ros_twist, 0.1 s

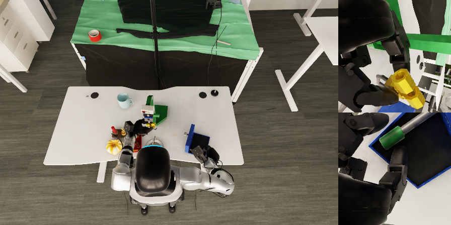R 203 -255 16, 26 46 -85, 86 -51 -1, 33, tips 2 61 132, 1 104 127, -44 44 62. L 344 29 137, -12 -99 6, -99 13 4, 17, tips 17 -70 128, 17 -90 131, -33 -36 59. Camera -162 -46 1157, 50 -2 -86, -5 -100 0

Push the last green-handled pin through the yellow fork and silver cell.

right_twist: {linear: {x: 0.000, y: 0.000, z: 0.000}, angular: {x: 0.00, y: 0.00, z: 0.00}}
right_gripper: {position: 0.039}
right_thumb: {thumb_x: 0.000, thumb_y: 0.000, thumb_z: 0.000}
right_index: {index_x: 0.000, index_y: 0.000, index_z: 0.000}
right_middle: {middle_x: 0.000, middle_y: 0.000, middle_z: 0.000}
left_twist: {linear: {x: 0.004, y: -0.007, z: 0.028}, angular: {x: -0.22, y: 0.03, z: -0.03}}
left_gripper: {position: 0.000}
left_thumb: {thumb_x: 0.000, thumb_y: 0.000, thumb_z: 0.000}
left_index: {index_x: 0.000, index_y: 0.000, index_z: 0.000}
left_middle: {middle_x: 0.000, middle_y: 0.000, middle_z: 0.000}
